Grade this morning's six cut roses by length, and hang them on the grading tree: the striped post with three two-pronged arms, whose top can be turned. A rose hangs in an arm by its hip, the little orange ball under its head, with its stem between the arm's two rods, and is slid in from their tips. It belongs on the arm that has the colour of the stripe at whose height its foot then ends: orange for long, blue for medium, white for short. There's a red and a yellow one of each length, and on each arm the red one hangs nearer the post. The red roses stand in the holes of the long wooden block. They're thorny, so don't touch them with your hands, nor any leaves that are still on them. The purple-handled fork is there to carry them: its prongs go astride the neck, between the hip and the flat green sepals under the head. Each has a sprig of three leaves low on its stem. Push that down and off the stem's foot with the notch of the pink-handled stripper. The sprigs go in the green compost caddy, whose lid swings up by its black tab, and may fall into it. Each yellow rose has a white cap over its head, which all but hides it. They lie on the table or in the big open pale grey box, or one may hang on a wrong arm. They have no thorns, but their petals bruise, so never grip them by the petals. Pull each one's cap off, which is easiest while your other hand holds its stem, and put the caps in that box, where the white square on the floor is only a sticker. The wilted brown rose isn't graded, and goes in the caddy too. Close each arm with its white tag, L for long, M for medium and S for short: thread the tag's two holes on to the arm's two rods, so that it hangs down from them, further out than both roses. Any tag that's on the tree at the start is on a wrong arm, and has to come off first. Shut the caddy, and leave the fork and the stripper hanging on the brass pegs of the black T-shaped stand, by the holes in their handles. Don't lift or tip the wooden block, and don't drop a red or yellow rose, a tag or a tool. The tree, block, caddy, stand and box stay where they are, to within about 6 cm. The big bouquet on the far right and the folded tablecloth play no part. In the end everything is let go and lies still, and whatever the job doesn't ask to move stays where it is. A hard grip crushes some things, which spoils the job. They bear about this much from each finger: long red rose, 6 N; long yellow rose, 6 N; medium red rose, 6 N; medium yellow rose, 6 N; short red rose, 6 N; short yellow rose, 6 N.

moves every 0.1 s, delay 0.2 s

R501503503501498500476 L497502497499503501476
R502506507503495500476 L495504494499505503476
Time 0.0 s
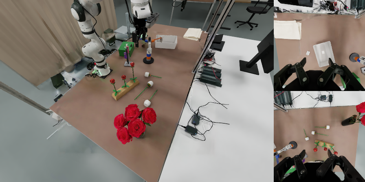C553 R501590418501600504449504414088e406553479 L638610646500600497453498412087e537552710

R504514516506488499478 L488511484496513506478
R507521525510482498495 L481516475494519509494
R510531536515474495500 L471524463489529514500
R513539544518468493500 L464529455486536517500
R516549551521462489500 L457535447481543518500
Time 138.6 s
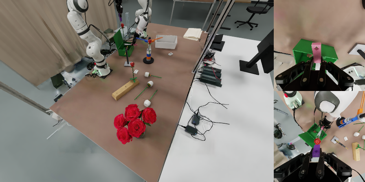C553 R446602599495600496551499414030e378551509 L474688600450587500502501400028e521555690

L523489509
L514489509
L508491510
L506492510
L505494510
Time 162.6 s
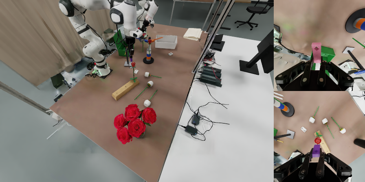C553 R479629442493600497528499404030e377550498 L504659614451587499502500400028e511549720

R506500501
R504500500
R503500500
hold
hold
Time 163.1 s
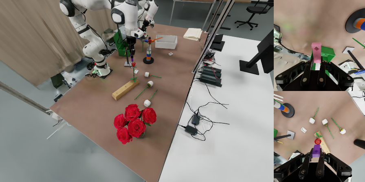C553 R481629442493600497528499404030e379550497 L504659614451587499502500400028e511549720

hold
R501498500
R501497500
R501493500
R500490500
R498486500
R496484500
R494481499
R491479499
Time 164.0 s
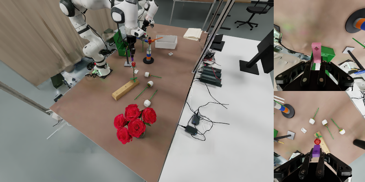C553 R482627442494600497528499404030e379550497 L504659614451587499502500400028e511549720

R491478500
R491476500
R491473500
R491469500
R491472499
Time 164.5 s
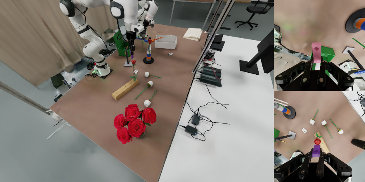C553 R482620442494600497528498404030e379550497 L504659614451587499502500400028e511549720

R492477499
R492486499
R492493499
R492497499
R491498499
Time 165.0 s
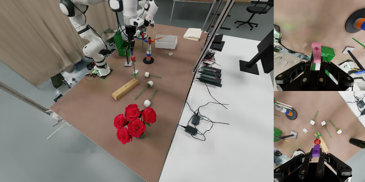C553 R482612442495600496527498404030e379550497 L504659614451587499502500400028e511549720

R493498499
R495498499
R496498499
R496498499
R497498499
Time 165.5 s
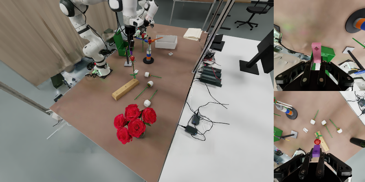C553 R481611442493600497527499404030e379550497 L504659614451587499502500400028e511549720

R497498499
R498499500
hold
hold
hold
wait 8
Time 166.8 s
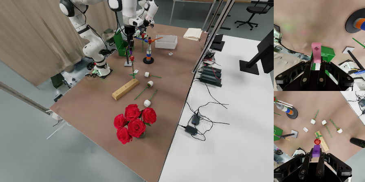C553 R480611441493600497528499404030e378550497 L504659614451587499502500400028e511549720

hold
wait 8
R503499505
R505498511
R510496528
R514494542500500500490
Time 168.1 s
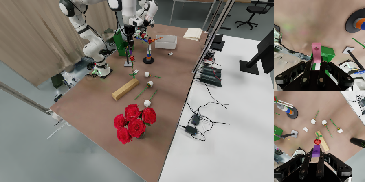C553 R480611442493600497528499404030e378550497 L504659614451587499502500400028e511549720

R517492555500500500490
R518490563499499500490
R518489567
R517487567500499500490
R516486567
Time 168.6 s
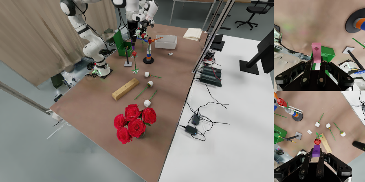C553 R486609459494600497531499405030e377550500 L504659614451587499502500400028e511549720

R516485566500500501490
R515485565500500501490
R514485566500499501490
R513486567
R512487567501499501490
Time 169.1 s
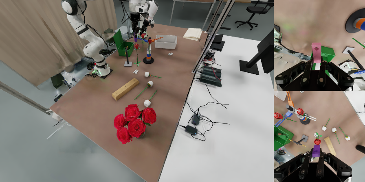C553 R490606486495600496534498406030e377550502 L504659614451587499502500400028e511549720

R511487567
R509488567502499502490
R507488568502499502490
R505488568501499502490
R501488569501499502490
